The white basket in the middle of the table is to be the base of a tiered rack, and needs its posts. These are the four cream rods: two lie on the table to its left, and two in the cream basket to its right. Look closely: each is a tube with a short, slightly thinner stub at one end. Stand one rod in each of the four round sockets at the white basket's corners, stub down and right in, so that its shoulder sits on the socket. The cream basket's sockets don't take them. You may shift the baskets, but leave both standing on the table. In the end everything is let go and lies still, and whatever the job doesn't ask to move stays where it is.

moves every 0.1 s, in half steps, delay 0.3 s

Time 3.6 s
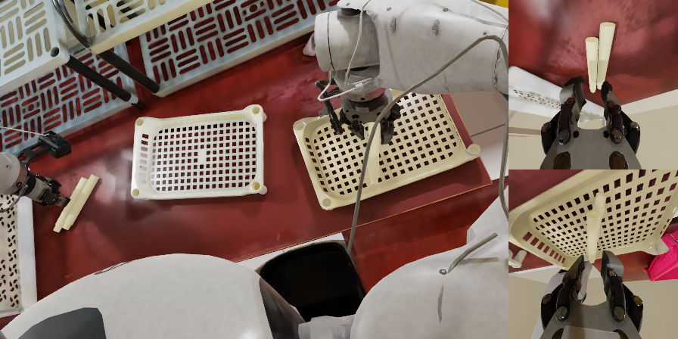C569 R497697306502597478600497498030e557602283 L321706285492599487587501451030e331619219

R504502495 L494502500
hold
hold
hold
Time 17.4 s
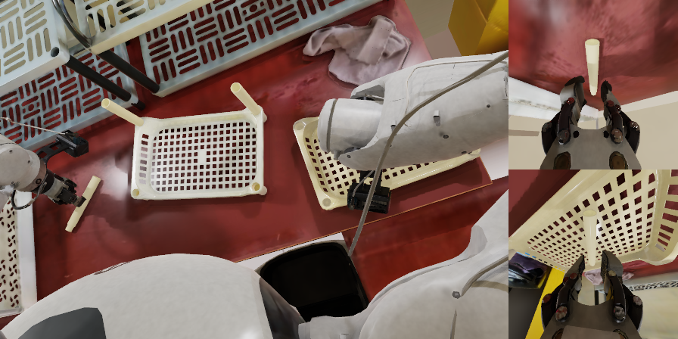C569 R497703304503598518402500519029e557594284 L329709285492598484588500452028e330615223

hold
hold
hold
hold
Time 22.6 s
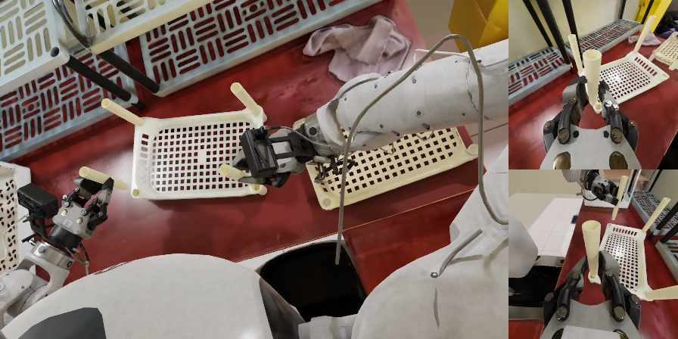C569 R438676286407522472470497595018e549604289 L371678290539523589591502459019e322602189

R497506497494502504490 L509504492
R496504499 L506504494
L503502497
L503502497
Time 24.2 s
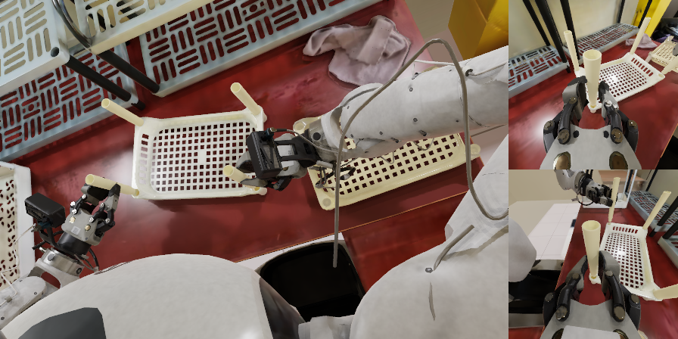C569 R438680286406519473472501596018e547607289 L372681288539519590592499460019e323606188

R501506498 L500504500
R501502498
hold
hold
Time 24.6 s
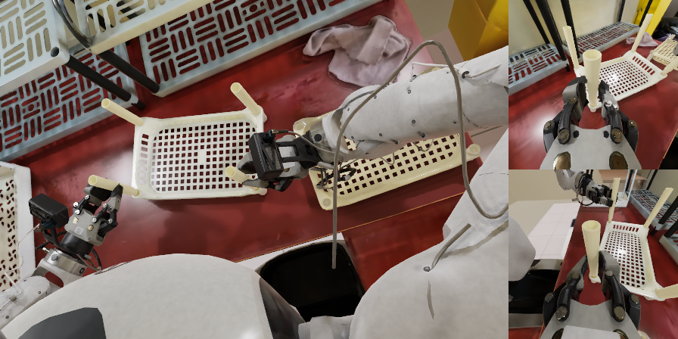C569 R438682286406519473472501596018e547608289 L373683288539519590592499460019e324607189

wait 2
R503504499 L498504499
R503508497 L498508499
R503512497 L501510498
R501512498 L501512498
R500512500 L501512498
R501508498 L501506498
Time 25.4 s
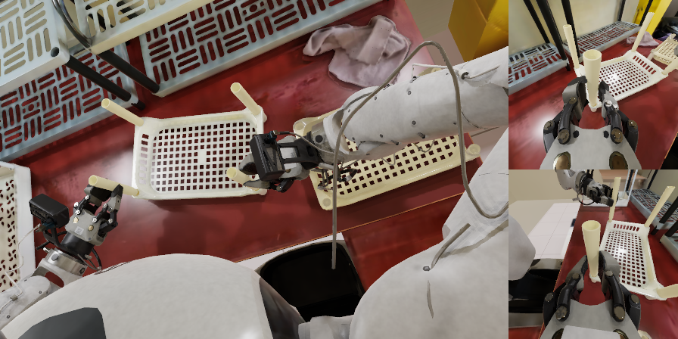C569 R439683285406519473472501596018e546609289 L372684288539519590592499460019e324608189

hold
hold
hold
R500506500 L500508500
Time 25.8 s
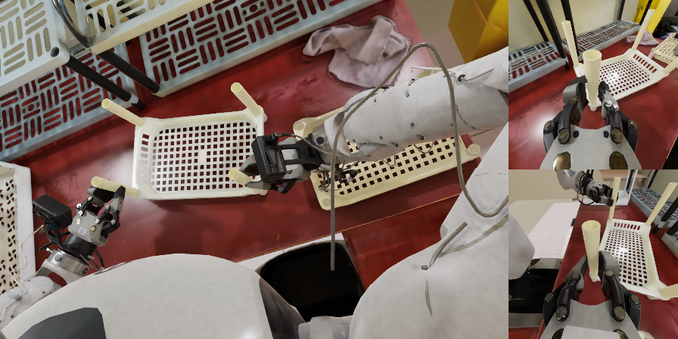C569 R439685285406519473472501596018e545610290 L372685288540519590592499460019e325609189

R500514500 L500514500
R500512500 L500512500
R500508500 L500508500
R502502501501500498514 L499504497500500500514
R502500501501500498512 L499502496500500500511
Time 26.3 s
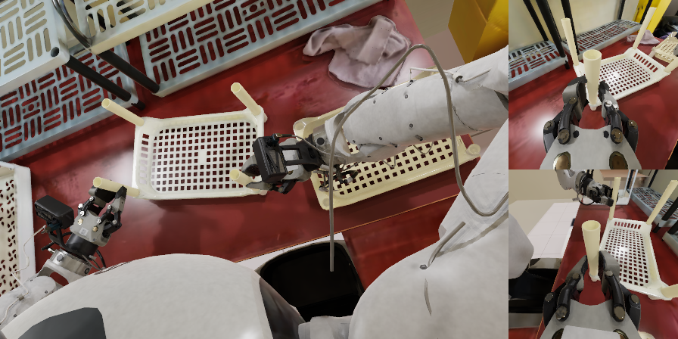C569 R439686285406519473472501596018e545610290 L372687288540519590592499460019e325610189

R525498506500500500509 L489498477500500500508
R542494514 L481496462
R533498515 L486500468
R535472516501502498511 L487476464498500499510
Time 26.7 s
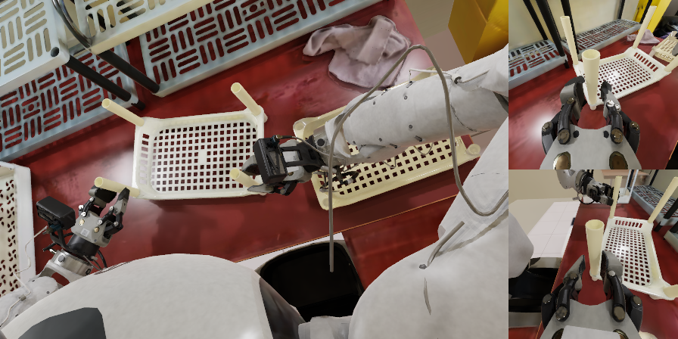C569 R440687285406519472472501596028e545610290 L372687287540519590592499460028e325610189

R549448517500500500511 L482448454498500499510
R535462516502502501507 L484466467499500502507
R509484510e517496487 L497490489
hold
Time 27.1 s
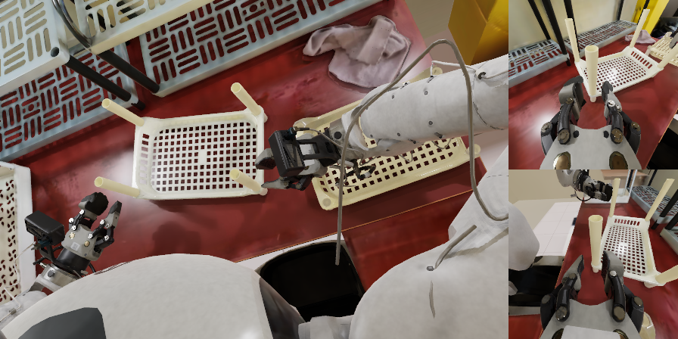C569 R449682287406519472472502596038e550607287 L368682278539519590592499460036e323604186

hold
hold
hold
hold
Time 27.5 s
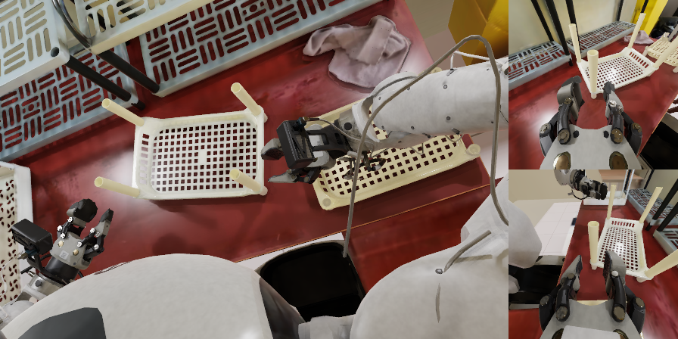C569 R451680289406519473473501596039e554605285 L367681277539520590592499460038e322599185

hold
hold
hold
hold
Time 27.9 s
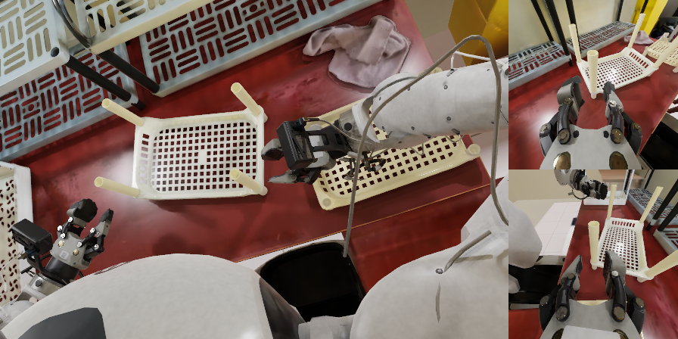C569 R451680289406519473473501596039e554605285 L367681277539519590592499460038e322599185

hold
hold
hold
hold
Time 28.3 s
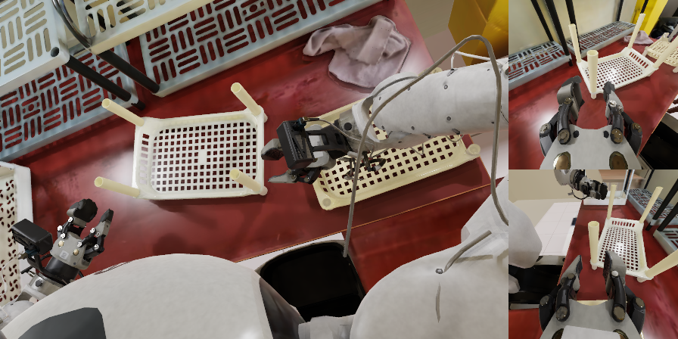C569 R451680289406519473473501596039e554605285 L367681277540519590592499460038e322599185

hold
hold
hold
hold
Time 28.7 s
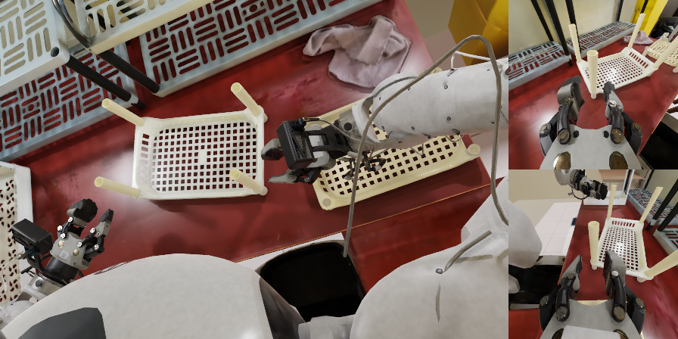C569 R451680289406519473473501596039e554605285 L367681277540519590592499460038e322599185

done
